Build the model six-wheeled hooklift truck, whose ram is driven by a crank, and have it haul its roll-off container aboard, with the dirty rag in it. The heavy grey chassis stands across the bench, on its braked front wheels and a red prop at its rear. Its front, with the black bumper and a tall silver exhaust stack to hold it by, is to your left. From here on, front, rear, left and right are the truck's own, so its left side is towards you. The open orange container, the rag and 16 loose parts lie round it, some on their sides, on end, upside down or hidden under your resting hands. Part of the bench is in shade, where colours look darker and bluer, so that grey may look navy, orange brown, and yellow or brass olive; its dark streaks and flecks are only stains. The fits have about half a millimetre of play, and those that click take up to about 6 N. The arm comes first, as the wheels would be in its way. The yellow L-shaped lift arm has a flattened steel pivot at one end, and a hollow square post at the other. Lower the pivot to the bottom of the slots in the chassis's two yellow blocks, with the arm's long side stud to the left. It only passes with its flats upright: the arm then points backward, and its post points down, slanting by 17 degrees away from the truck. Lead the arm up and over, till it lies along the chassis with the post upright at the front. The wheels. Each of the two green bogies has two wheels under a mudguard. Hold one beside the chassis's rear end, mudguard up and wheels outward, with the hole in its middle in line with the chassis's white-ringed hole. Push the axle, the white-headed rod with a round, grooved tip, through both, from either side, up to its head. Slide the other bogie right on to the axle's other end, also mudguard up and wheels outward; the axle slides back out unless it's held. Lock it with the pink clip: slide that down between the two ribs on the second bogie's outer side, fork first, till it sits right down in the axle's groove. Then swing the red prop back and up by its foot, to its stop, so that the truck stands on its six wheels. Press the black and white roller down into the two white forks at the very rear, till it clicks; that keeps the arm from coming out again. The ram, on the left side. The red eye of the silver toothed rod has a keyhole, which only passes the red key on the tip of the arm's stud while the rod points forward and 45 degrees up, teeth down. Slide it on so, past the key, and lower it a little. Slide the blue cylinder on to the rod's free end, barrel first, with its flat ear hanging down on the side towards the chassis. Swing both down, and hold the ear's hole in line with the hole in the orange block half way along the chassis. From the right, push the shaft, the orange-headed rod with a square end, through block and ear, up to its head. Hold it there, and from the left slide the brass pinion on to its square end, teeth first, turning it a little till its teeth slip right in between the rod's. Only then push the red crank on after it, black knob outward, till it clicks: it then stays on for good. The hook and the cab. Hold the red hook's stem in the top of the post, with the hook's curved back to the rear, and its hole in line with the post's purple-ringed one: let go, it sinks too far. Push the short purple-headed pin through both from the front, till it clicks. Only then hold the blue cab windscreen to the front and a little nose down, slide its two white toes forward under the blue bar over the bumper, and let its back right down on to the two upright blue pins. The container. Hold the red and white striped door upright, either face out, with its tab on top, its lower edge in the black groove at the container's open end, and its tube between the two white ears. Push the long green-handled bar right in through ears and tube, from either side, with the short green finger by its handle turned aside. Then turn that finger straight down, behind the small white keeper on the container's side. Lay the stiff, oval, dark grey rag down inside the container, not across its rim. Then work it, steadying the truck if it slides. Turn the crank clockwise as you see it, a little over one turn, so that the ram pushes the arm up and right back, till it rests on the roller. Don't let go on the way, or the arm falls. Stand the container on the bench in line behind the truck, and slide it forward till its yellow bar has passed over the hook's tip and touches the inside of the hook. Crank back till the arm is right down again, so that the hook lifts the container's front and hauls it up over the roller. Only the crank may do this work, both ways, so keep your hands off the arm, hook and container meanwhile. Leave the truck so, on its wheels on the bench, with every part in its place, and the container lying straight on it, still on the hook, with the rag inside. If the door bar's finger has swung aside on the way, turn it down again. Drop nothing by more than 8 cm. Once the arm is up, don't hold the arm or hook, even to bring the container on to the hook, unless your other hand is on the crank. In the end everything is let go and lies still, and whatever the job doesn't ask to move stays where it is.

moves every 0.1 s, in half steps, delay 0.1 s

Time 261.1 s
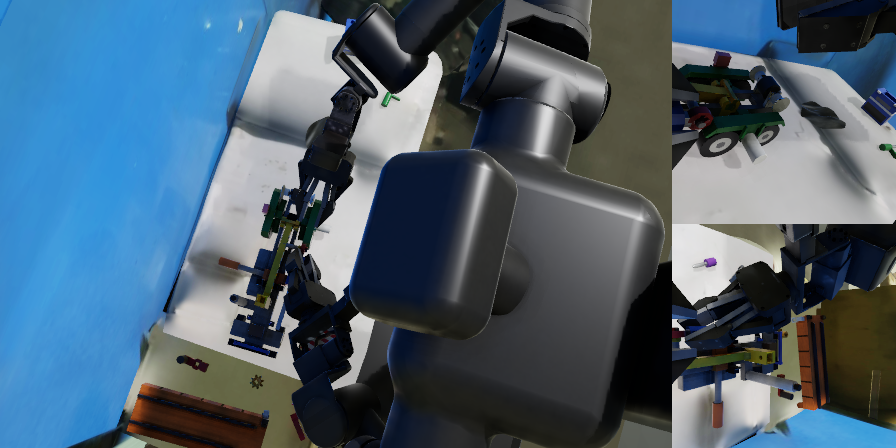C579 R488747300471557423405493530025e567678385 L484770289479551583566570474023e538714175

R453510489518464520500
R443510482522456525500
R439512482523452527500
R436512481523452527500
R436514481525452526500
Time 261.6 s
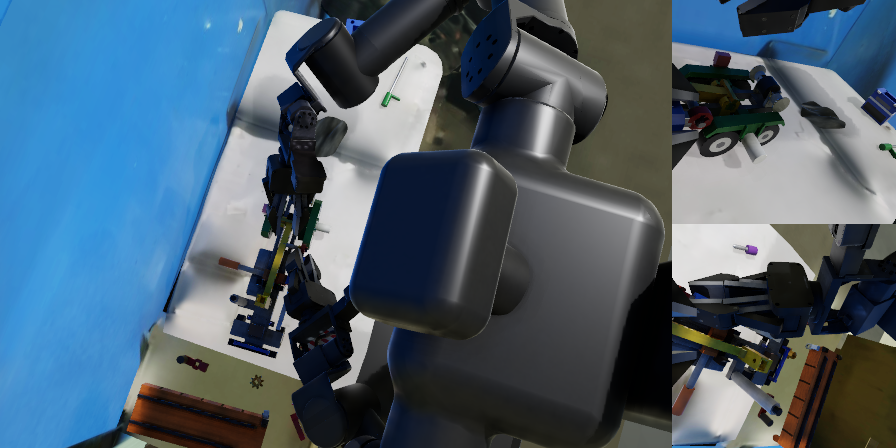C579 R476752296489569428406470486026e552690379 L484770289479551583566570474023e538714175

R438514480527452525500
R438516480531454523500
R439518482536454521500
R441516481538454520500
R441518481538456520500e407502446
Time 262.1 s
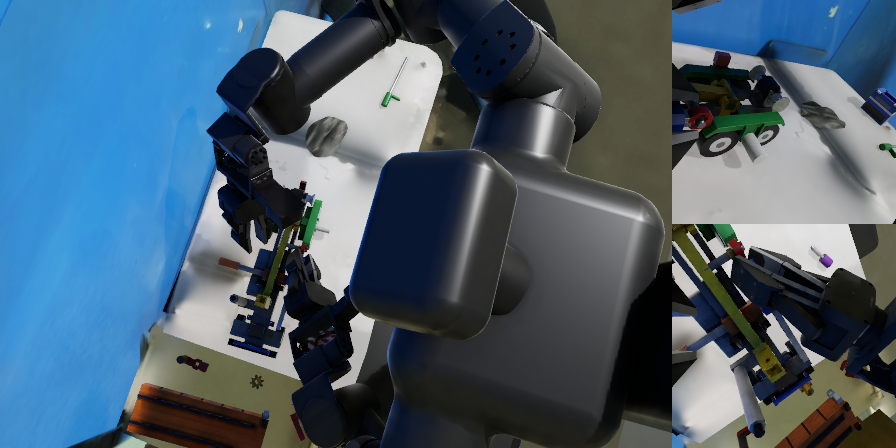C579 R461757291501587450430465438026e528696368 L484770289479551583566570474023e538714175

R442522480538456520500e411498440
R451526481534460517500
R456528485532462516500
R469528490526468512500
R479524492522476510500
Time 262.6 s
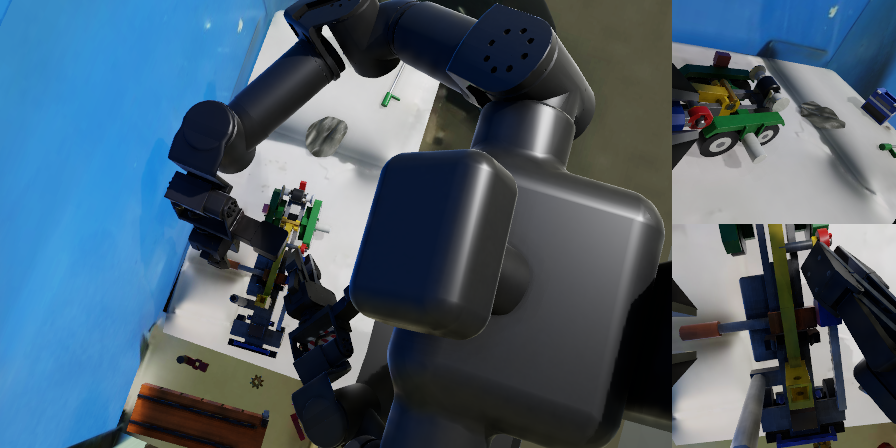C579 R450764286500598478463479409026e510694356 L484770289479551583566570474023e538714175

R488520499517484508500
R495514498511488506500
R496508502505494502500
hold
hold
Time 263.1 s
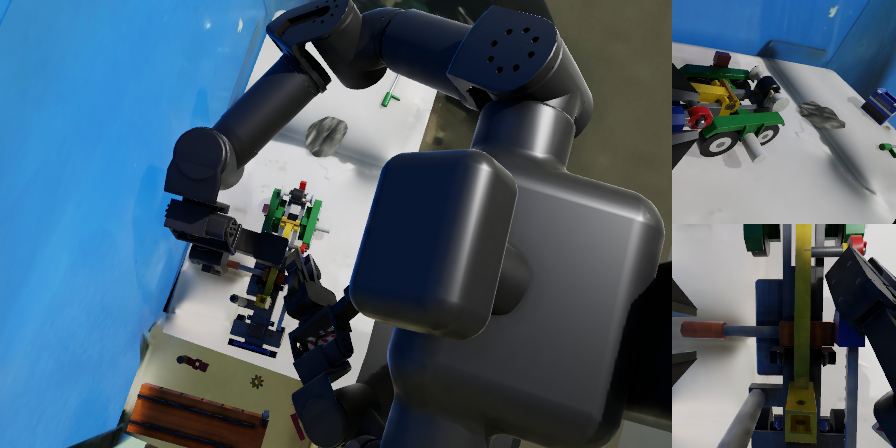C579 R449767286497599486473486405026e506693352 L484770289479551583566570474023e538714175

hold
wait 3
R501506506485502500500
R503514512469504499500
R503526516481506498500
R502530504
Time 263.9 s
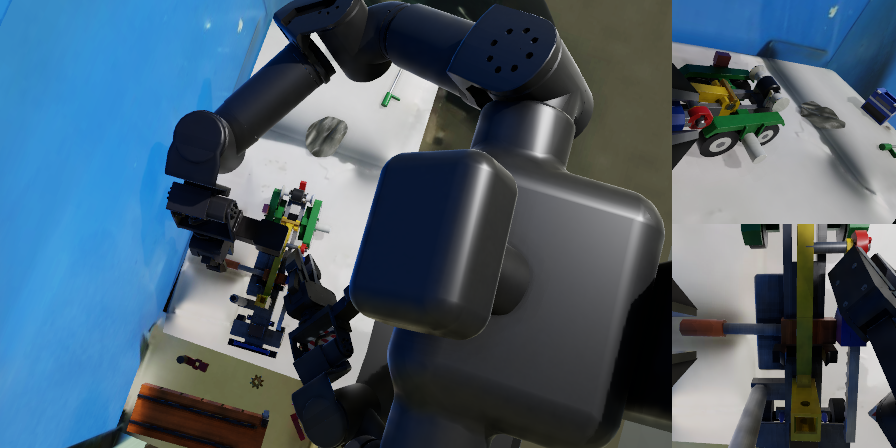C579 R449769288497596473471473408026e507693354 L484770289479551583566570474023e538714175

R502528490
R504528494
R503522497
R503518497
R501512497
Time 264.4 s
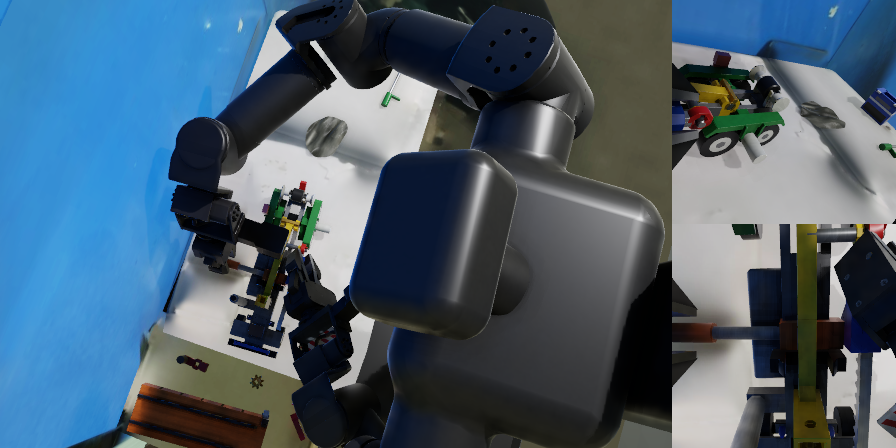C579 R448775286497596473471473408026e507695352 L484770289479551583566570474023e538714175

R504510498
R502506499500500500474
R502504499500500500474
R503504501500500500486
R502502499500500500486
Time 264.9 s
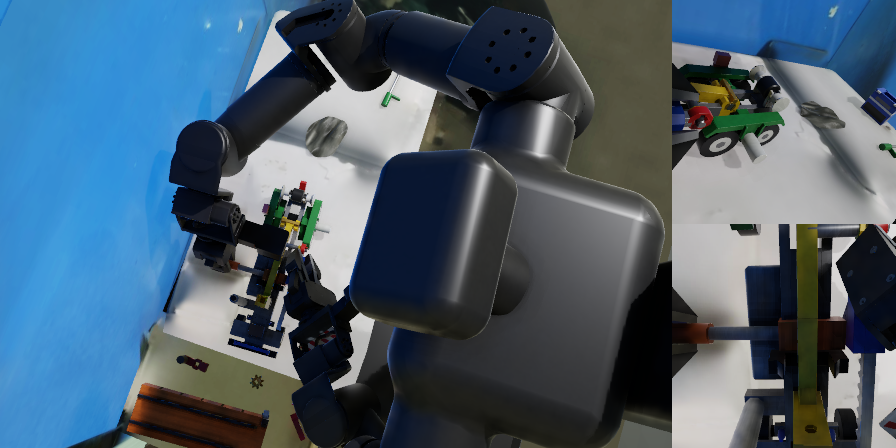C579 R448776286497596473471473408015e507695352 L484770289479551583566570474023e538714175

R502502499500500500486
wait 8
L500500500496502500490
L501500497489504501490
L499498498494504501490
hold
hold
hold
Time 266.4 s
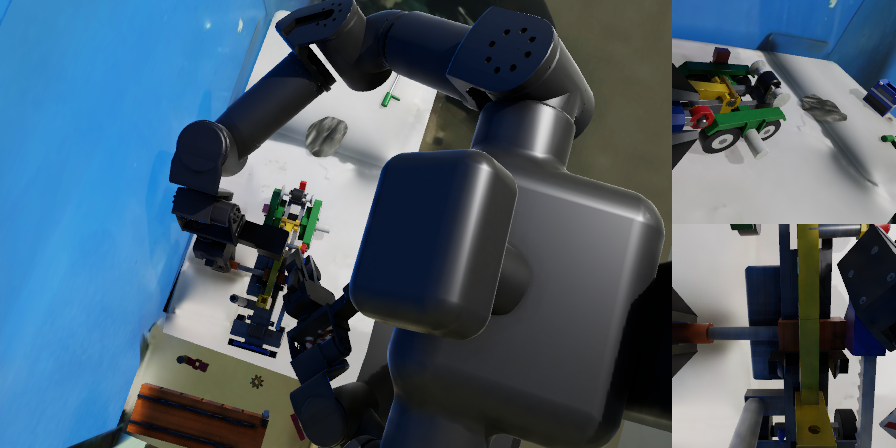C579 R448776286497596473471473408015e507695351 L484770289480554582565569470023e538714175

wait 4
R502502499510498498490
R502500499520498495490
R502500499523498494490
R502500499523498494490
R506500499514498496490
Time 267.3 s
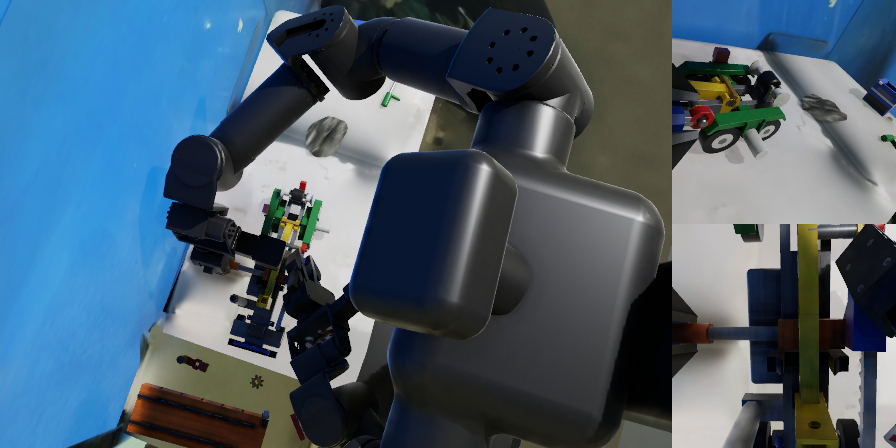C579 R448775286501599489471490405015e504695348 L484770289481554582565569470023e538714175

R510500498
R512500497
R512502497
R515502495
R517502494
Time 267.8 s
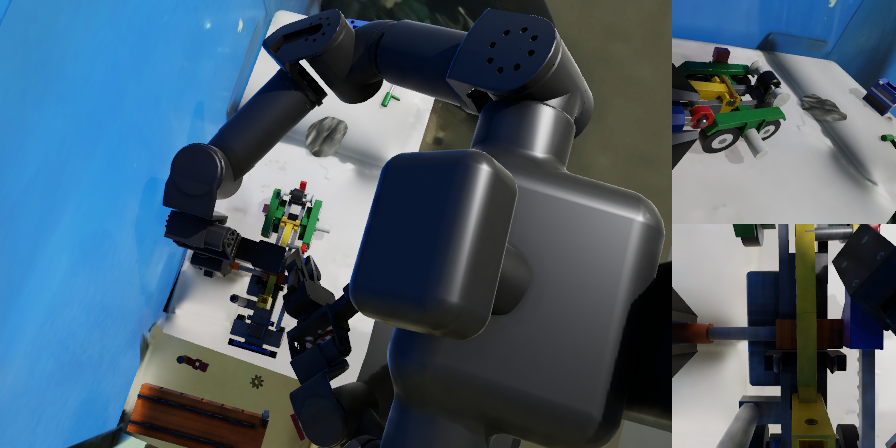C579 R449775286500599490471490405015e504695347 L484771289481554582565569469023e538714175

R519502493
R515502495
R515502495
R517502494
R519502493
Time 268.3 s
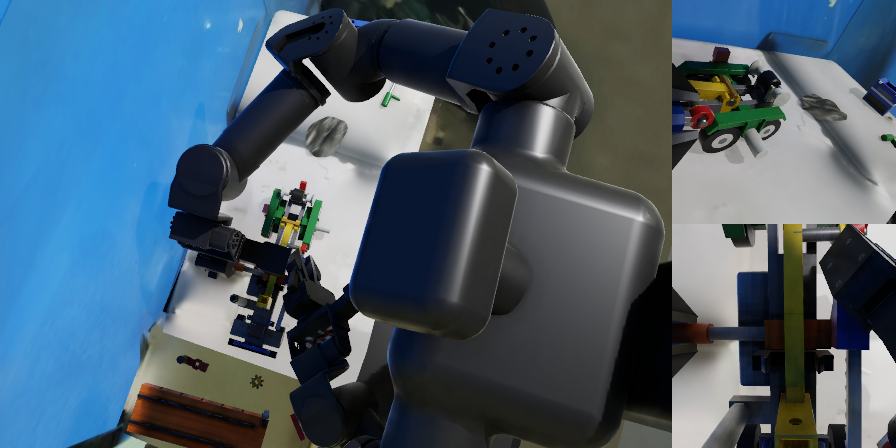C579 R452775285500599490471490405015e505696348 L484771289481554582565569469023e538714175

R514502496
R514504496
R515502495
R519502493
R515504495
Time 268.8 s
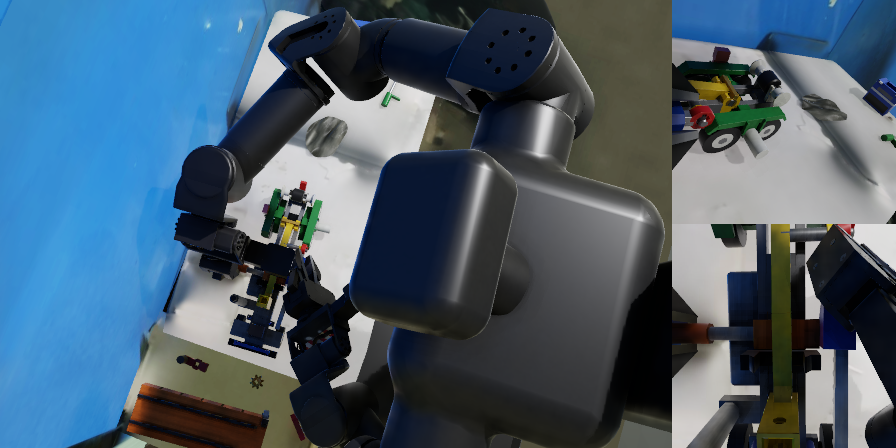C579 R453775284501599490471490405015e506696349 L484771289481554582565569469023e537714175

R514504496
R516504497
R518504496
R515504495
R515504495
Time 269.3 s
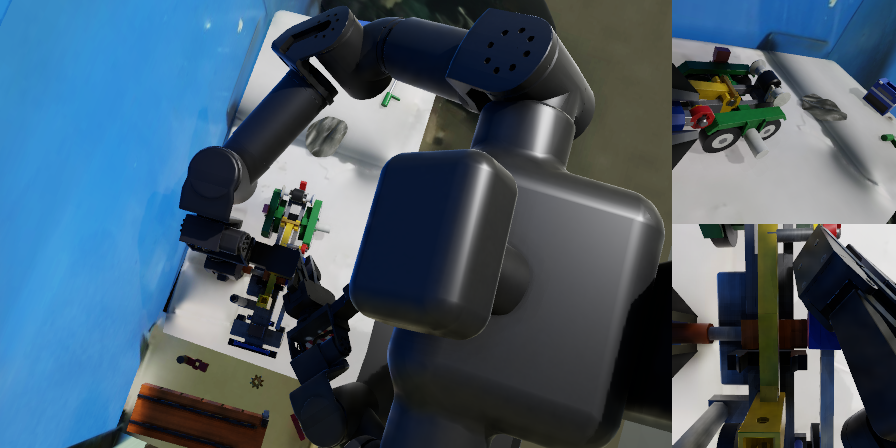C579 R455775284500599490471490405015e507697349 L484771289481554582565569469023e537714175

R518504496e501498506
R520504495e502498508
R517504494
R517504494
R520504495
